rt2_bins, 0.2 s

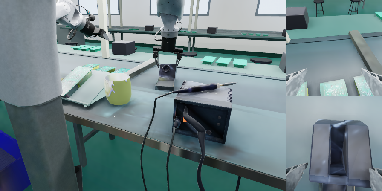R 573 -190 76, 13 4 -99, 22 -98 -1, 81. L 561 190 182, 82 -13 -56, -15 -99 1, 83. Camera -305 -493 318, 82 41 -40, 44 -90 0

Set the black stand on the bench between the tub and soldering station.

0 129 127 124 127 128 128 127 128 128 128 128 128 128 0
